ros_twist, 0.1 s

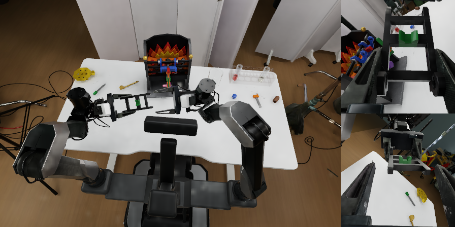R 237 59 288, -26 96 6, 75 17 64, 70. L 233 169 265, 33 -94 -6, -77 -23 -60, 60. Camera -163 -15 902, 50 3 -87, 8 -100 1

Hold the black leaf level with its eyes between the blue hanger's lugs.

right_twist: {linear: {x: 0.000, y: 0.000, z: 0.000}, angular: {x: 0.00, y: 0.00, z: 0.00}}
right_gripper: {position: 0.071}
left_twist: {linear: {x: -0.013, y: -0.046, z: 0.031}, angular: {x: 0.02, y: -0.10, z: -0.08}}
left_gripper: {position: 0.019}
